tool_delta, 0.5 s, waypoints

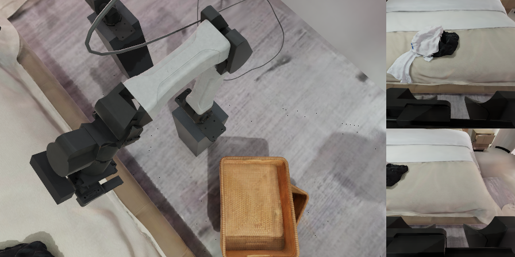R -559 573 392, -58 64 -50, -65 -1 76, 73. L -232 593 19, -56 69 -46, -64 0 77, 73. Camera 1252, 0 97 22, 100 0 0

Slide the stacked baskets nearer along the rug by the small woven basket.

L498466515508496491500
